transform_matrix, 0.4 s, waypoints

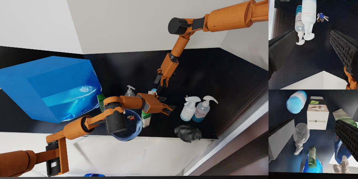R 576 -131 209, 0 27 -96, -100 -2 -1, 65. L 446 -171 221, 42 -73 -54, 86 51 -3, 55. Base. Camera 57 2 701, 71 -1 -70, -1 -100 1
right matrix: 0.020 -1.000 0.003 0.576 -0.963 -0.019 0.267 -0.131 -0.267 -0.008 -0.964 0.209; gripper: 0.065
left matrix: -0.297 0.858 0.418 0.446 0.450 0.512 -0.732 -0.171 -0.842 -0.029 -0.539 0.221; gripper: 0.055
base: 0.000 0.000 0.000

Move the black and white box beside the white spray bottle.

right matrix: 0.017 -1.000 -0.020 0.564 -0.968 -0.022 0.250 -0.112 -0.250 0.015 -0.968 0.134; gripper: 0.066
left gripper: 0.056
